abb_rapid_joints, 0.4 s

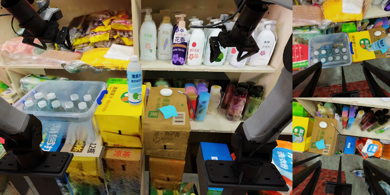R joints 0 74 81 -71 -4 -8, 291 -298 472, 43 7 -90, 15 -99 -1, 98. L joints 3 65 78 -66 6 7, 281 307 506, 60 -8 -80, -11 -99 2, 98. Camera -319 -54 683, 84 5 -54, 6 -100 0
T_ROB_R: MoveAbsJ [-0.2,74.4,81.2,-71.0,-4.2,-7.7], vmax, fine, tool0;
T_ROB_R: g_MoveTo 98.2;
T_ROB_L: MoveAbsJ [2.9,65.3,78.0,-65.9,6.4,7.2], vmax, fine, tool0;
T_ROB_L: g_MoveTo 98.2;

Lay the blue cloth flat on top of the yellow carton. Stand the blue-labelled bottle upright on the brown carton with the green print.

T_ROB_R: MoveAbsJ [16.5,75.2,65.5,-54.5,1.2,3.2], vmax, fine, tool0;
T_ROB_L: MoveAbsJ [-15.3,51.4,52.4,-37.5,5.5,-1.6], vmax, fine, tool0;
